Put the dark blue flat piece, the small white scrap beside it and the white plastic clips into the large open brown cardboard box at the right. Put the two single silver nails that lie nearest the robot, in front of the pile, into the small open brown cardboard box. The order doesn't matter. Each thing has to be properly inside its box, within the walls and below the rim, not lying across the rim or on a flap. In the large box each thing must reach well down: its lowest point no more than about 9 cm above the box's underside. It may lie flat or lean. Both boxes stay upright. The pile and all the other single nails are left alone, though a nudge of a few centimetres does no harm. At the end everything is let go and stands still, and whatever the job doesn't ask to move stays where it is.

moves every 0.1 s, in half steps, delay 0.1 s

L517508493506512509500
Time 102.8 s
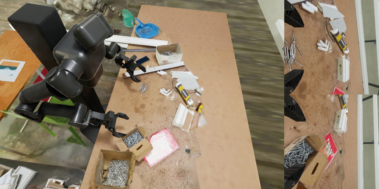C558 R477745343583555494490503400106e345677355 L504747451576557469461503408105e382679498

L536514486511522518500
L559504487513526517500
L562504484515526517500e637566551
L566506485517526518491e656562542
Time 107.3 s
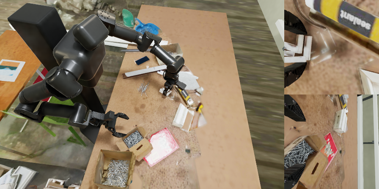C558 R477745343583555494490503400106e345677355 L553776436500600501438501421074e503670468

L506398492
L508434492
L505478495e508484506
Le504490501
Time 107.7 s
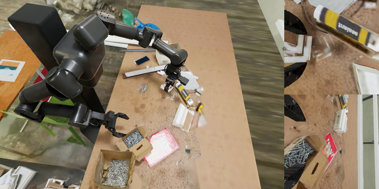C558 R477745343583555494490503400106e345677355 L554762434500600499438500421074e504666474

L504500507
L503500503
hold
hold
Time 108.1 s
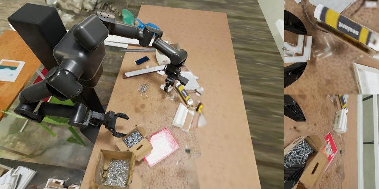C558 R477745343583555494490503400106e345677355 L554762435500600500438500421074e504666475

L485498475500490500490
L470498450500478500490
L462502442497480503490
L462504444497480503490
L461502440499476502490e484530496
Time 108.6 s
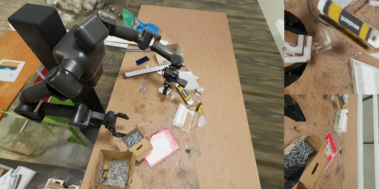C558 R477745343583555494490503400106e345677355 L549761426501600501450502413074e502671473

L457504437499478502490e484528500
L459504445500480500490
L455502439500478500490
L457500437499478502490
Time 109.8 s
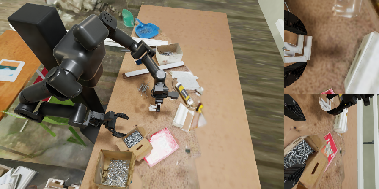C558 R477745343583555494490503400106e345677355 L527766392500600500497500400074e492686465

L479540475500488500490e502496483
L488530485502492499490
L488524487500494500490
L491522490
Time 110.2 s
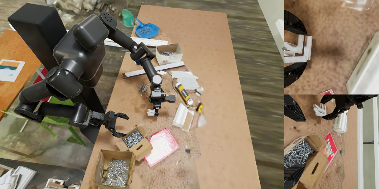C558 R477745343583555494490503400106e345677355 L524773387500600500506500400074e491687461

L493522496e506492490
L495518497e510488491
L502514501
L500514500
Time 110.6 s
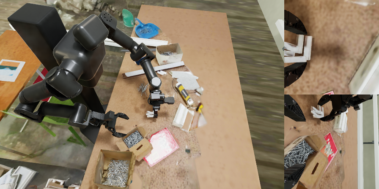C558 R477745343583555494490503400106e345677355 L523777386500600500507500400074e491686460

L497514495
L497512495
L498508499
L498504499e507492496
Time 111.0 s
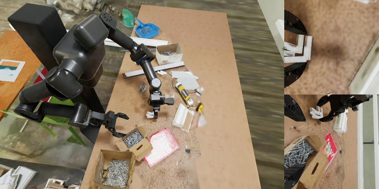C558 R477745343583555494490503400106e345677355 L523779386500600500507500400074e491686458

L496500499e508492498
hold
hold
hold
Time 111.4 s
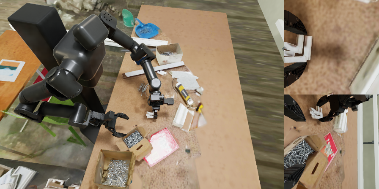C558 R477745343583555494490503400106e345677355 L522779385500600500507500400074e492685459

hold
L500500500500500500514
L502500499500500500514
L502500499500500500512
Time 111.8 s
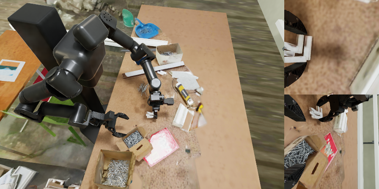C558 R477745343583555494490503400106e345677355 L522779385500600500507500400078e492685459

L500502500500500500505
hold
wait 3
R509502504500500508500 L497472503
R517504508502498514500 L497446505
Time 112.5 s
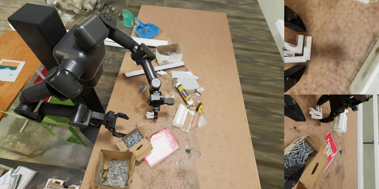C558 R477747343581559493490503401106e346679353 L522778386500600501506501400087e492685461

R529492509502498514500e534538456 L500434516498496501500
R529494507502498514500e541544452 L500436531500494500500
R525492508500496508500 L497456528
R524494506501498510500 L491472537498494501500e513480557
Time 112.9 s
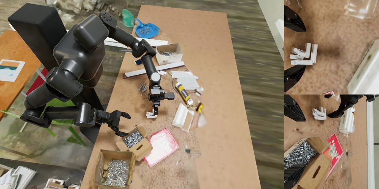C558 R481746345575566495491503400106e352685348 L522767391500600501509501400087e493684468

R525500510502498516500 L488478557498492501500e511478574
R535492507502498514500e578564483 L496480571501494498500
R537492509500498516500e591564484 L489486567499494498493
R538492504498496517500 L485494568500492500493
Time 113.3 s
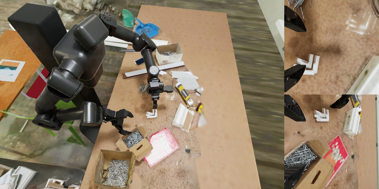C558 R484748348565576498492504400106e364695347 L520763402500600500514500401087e494681481

R541490506502498514500 L487496568500492500494e493478568
R539494506502500514490 L489496567498492501500e495472566
R538496511502498516490e606526441 L490496573500492500500
R535500499499498519492e601508411 L487498570502492499500
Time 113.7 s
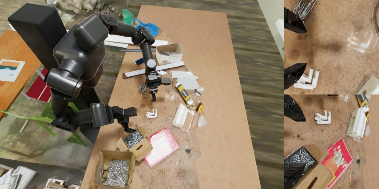C558 R490748351556583501494505400103e384706346 L517762416500600500520500402080e492677495

R535504499500498523500e610504423 L484500566500492500500
R538504504500498525500e615498433 L489498569500492500500
R541504506500496525500e608488430 L490498571500492500500
R538506511500496523500e593478430 L489498567498492501500
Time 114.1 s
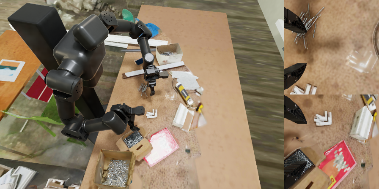C558 R495748353544590502495505400096e401706334 L515762431500600501525501403080e487673507

R535506516499496521500 L487498570500492500500e477464554
R532506519501496518500 L489498569500492500500e476464550
R531506517498496515500 L487498570500492500500
R527506518498494515500e573458454 L486498572502492499500
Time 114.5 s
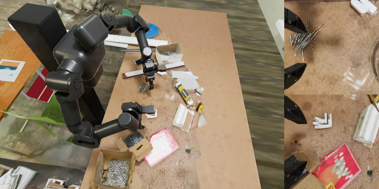C558 R501749357530595505496506400096e418700322 L512762445500600500531500405080e482667518

R526506520498494515500e572460467 L487498568500492500500
R527508516497496513500 L489498567500492500500
R528508520499496513500 L488498571500492500500
R527510524499496513500e560472501 L489498569500492500500
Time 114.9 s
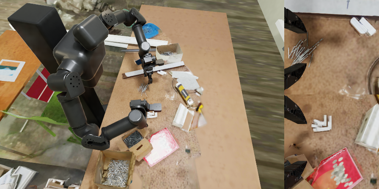C558 R506751362520598505499506400096e432694317 L510762459500600500536500407080e475660527

R526510522499496511500e558470499 L488498571502492499500
R523512523498496509500 L487498570500492500500
R521514524498498509500 L485498570501492502500
R519516526498496509500e549476512 L486500572502492501500
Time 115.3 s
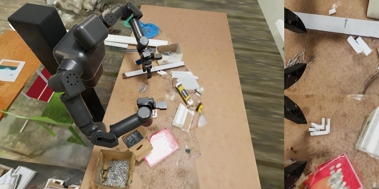C558 R511754367512599505501505400096e443689319 L508762473500600500542500409080e468652534

R521516524498496507500e550470508 L486500574502492499500
R522514519495496505500 L486500572500492500500
R519518524495496505500 L486500572501492502500
R515520527497496505500 L486500574502492501500
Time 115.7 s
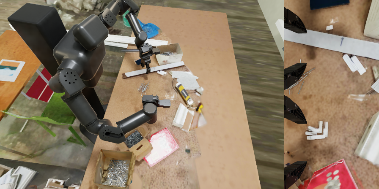C558 R515757372507600504503504400096e451685322 L505762487500600499546499411080e462644538

R515520525500498506500e541472514 L486500574502492499500
R514520523497498505500e542466512 L484502574500492500500
R518520514492496502500 L485502576502492501500
R514522521495496503500 L486502574502490501500
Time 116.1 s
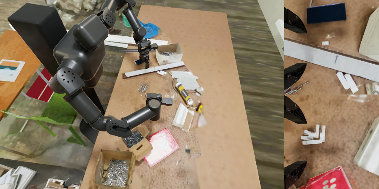C558 R517761377503600503504502400096e458682327 L503762501500600499551499414080e457638540

R514522523 L487508570500492500500
R514520523499498502500 L485514570502494501500
R511518520e527480526 L486514564502494501500
R508512514e523480517 L491510544e504486499
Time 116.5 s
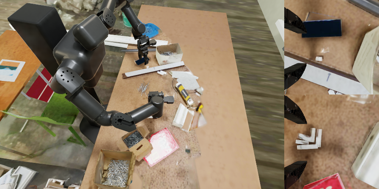C558 R520766382501600501506501400096e463680334 L500764515500600500555500417080e454634541

R509508504 L493510537e508490498
R506508507 L496512530
R504506509 L497512528
R504506507 L499510519
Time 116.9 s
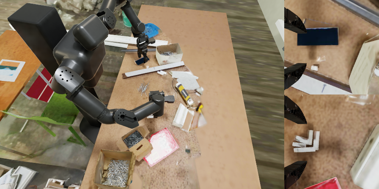C558 R521768384501600501506501400096e466678336 L499766522500600500556500417080e454633541

R503504505 L496510516
R503504503e510488508 L495508514
R503504505e512488507 L495508514
R506502500 L497508513
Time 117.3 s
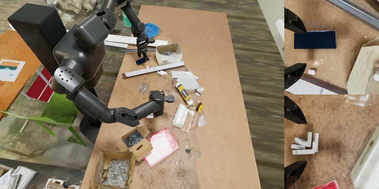C558 R522769385500600501506501400096e467678337 L499768525500600500556500417080e455634541

R505504503 L497508511
R503502503 L498506507
L497502503
hold
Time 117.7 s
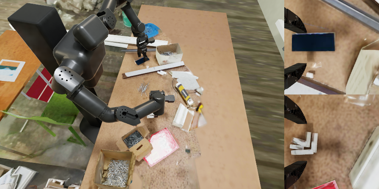C558 R522770385501600501506501400096e467677338 L498769527500600500557500417080e455634541

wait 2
R503518497499500502500 L499510521
R505536495 L501518541500498500500
R500538494 L499532535
R498532494 L500542515
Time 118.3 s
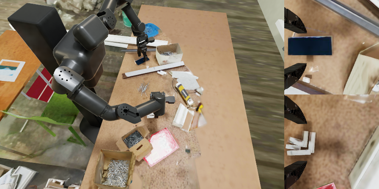C558 R523774385500600500506500400096e468677341 L498771532500600500557500418080e455636540

R498526499 L498540501
R498524499 L499532502
R498516501500500500460 L501516502500498500460
R498508501500500500460 L500506500500498500460
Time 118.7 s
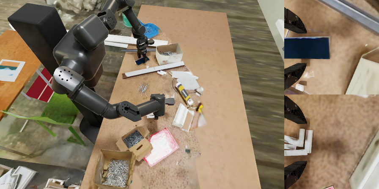C558 R523779384500600500506500400093e469677344 L498778533500600500557500418077e457641540

R498502501500500500460 L502500501500500500460
R496502501500500500460 L502500499500500500460
R496502501500500500460 L502500499500500500460
R498502499500500500460 L502500499500500500460
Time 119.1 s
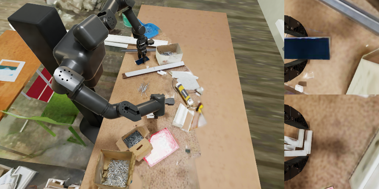C558 R523779385500600500507500400074e469677343 L498778533500600500557500418060e457641540

R498476499 L502476499
R498450499 L502450499
R501420502 L508420500
R502400501 L510404497
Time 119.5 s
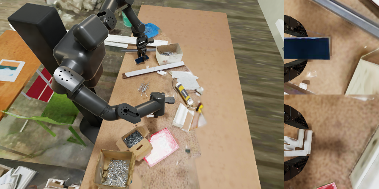C558 R522770384499600499506499400074e468677340 L497770533499600500558501418060e455635540

R505436503 L510438497
R506480500 L509480496
L503498495
L504498499
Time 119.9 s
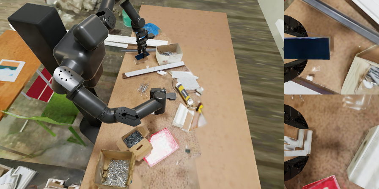C558 R523762385500600500507500400074e468675336 L498762533499600500557500418060e452629541

L503498497
L503498497
L504498499
L504498501
L506498500
L506498500
L506498498
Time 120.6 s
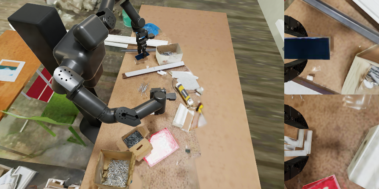C558 R523762385500600500507500400074e468675336 L497762533499600500557500418060e452629541

L506498498
L506498498
L505498497
L506498498
L506498498
L506498498
L506498498
L506498498
L504500499
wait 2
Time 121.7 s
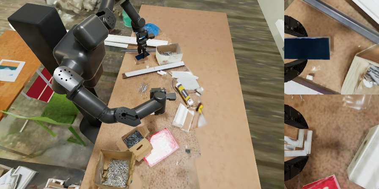C558 R523762385500600500507500400074e467675335 L498762533499600500557500418060e452629541

R489480482 L498500469500504500490
R478460464500502500490 L494500439500506500490
R482460463 L494500431498508499490
R481464468500502500490e488474445 L495498433498508499490
R476464463e486466440 L492498432500508500490
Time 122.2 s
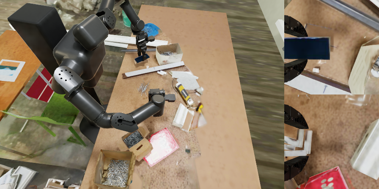C558 R518755378499600501505501400074e464674325 L497762522500600501554500416060e453629541

R481462453498502499490 L493500425498510501490
R478466454 L493500425498510501490
R476468455499502498490 L493500425500510500490
R476470455e479458444 L493498425500510500490
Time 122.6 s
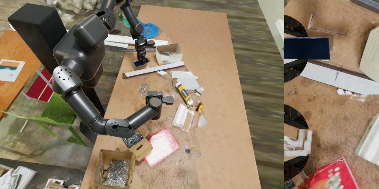C558 R513748368500600500503500400074e459668314 L495762507500600501548501412060e454632541

R474476455502502499490e479452445 L495498425498510499490
R473478445498502499490 L495498425498508499490
R474480447 L493500427498508501490
R471482452500502500490 L493500425498510501490
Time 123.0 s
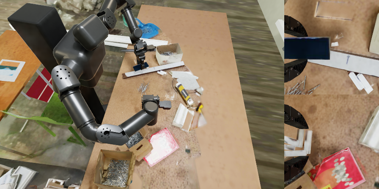C558 R507744358500600500501500400074e453662304 L494762493500600501543501410060e457638540

R472480449e466464457 L495498425500510500490
R473482451500504500490e469460461 L493498427498510499490
R474480449 L495498427498508499490
R470482450 L493498427500508500490
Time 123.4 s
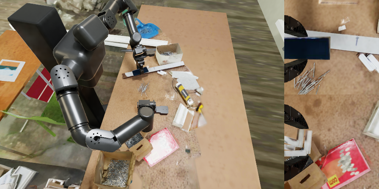C558 R502740348500600500499500400074e446657297 L493762479500600501537501407060e461646538

R471482452500502500490 L492498423498510501490
R473482451 L493498425498510501490
R473480451499504498490 L495498425498508499490
R473482451 L495498427498508499490e510560477
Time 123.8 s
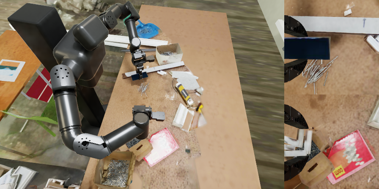C558 R496738339499600500498500400074e439653291 L491762466500600501532501405060e465655534

R473482451 L492498430498510501490e509564471
R472482449500502500490 L489500426498508501490
R475482451 L492500430500508500490
R473482453502504499490 L491500428498508501490
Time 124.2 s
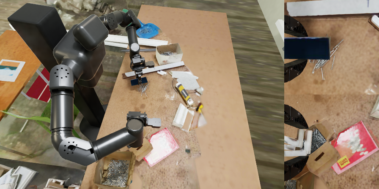C558 R490734329499600500496500400074e430649287 L490761452500600501526501403060e468667528

R472484449 L491502428498508501490
R474486449 L492502432500508500490
R472488449499502498490 L492500430500510500490
R472490447499504498490 L491500428500510500490
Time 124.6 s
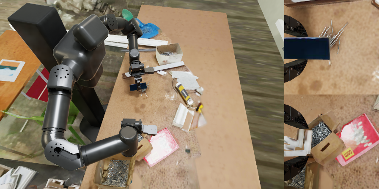C558 R484732318500600500495500400074e421646284 L489761437500600500520500402060e472677519

R470492450 L492500430498508501490
R470494450500504500490 L492502432498508501490e535522443
R469496446 L492502432500510500490e539516438
R472498447 L495500433502510499490
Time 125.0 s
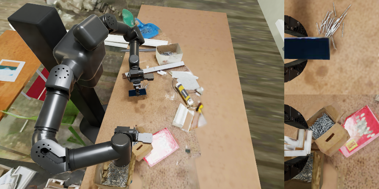C558 R478730308500600500493500400074e413642283 L487761423500600500514500401060e477685507

R470500450498504501490 L492500432500508500490
R470500448 L492500430500508500490
R470500448501504502490 L492500432500510500490e536502433
R470500448 L494502431500510500490e539494430
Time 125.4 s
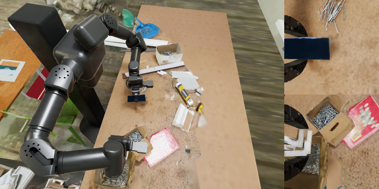C558 R471730296500600500490500400074e406639282 L485761407499600500507500400060e483689492

R470500448 L497504433501510498490
R470498450500504500490 L493504434500508500490
R484498471 L495504464
R488500476 L499504471e528480464
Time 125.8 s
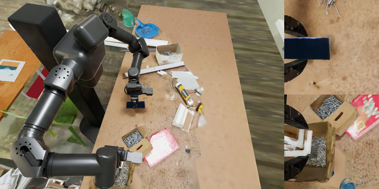C558 R465730286499600500488500401074e401637283 L484761395500600499502499400060e488688479

R486500477 L495506466e531476454
R484498471 L500504463
R489498480 L498506476
R494498485 L497506480
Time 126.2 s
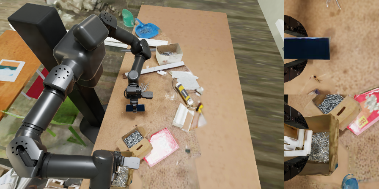C558 R462731282499600500488500401074e399636283 L484762388500600500502500400060e492686473

R494498487 L497506482e523476471
R495498489 L498504484e528468472
R495498489 L506502490
R497498490 L501504489
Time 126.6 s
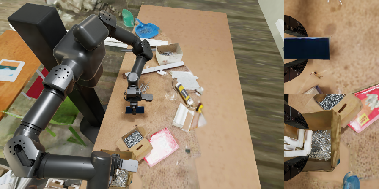C558 R461731279499600500488500401074e398636283 L483763385500600500502500400060e495682468

R497498490 L496506486e512482476
R497498490 L497504488e518476475
R499498496 L503502497
hold
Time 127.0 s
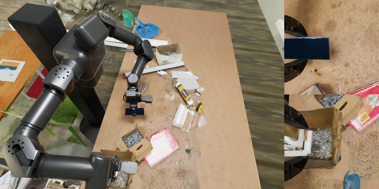C558 R460731277499600500488500401074e397635283 L483763382499600499502499400060e496680465

hold
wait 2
R509528502 L500510500501502498490
R516558504 L499520498
R509562512 L498522501
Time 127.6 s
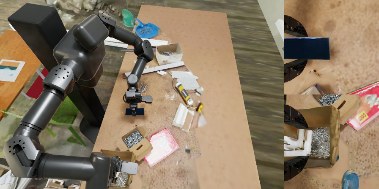C558 R462734277500600499488499401074e398636283 L483765382500600500502500400060e497680464

R500564508 L497526503e504494493
R499572502 L496530501e506492490
R493574504 L501528504
R493574506 L501528504
